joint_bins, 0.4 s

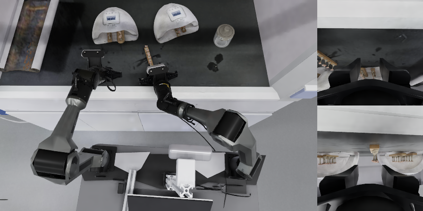R joints 59 119 -74 74 -40 -49, 398 81 52, 90 27 -34, -27 96 3, 40. L joints -4 77 -56 6 44 -11, 334 284 96, 53 3 -85, -5 100 0, 39. Camera -44 40 852, 31 2 -95, 5 -100 0

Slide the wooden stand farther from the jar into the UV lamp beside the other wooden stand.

128 129 128 128 127 127 120 128 128 128 128 128 128 118
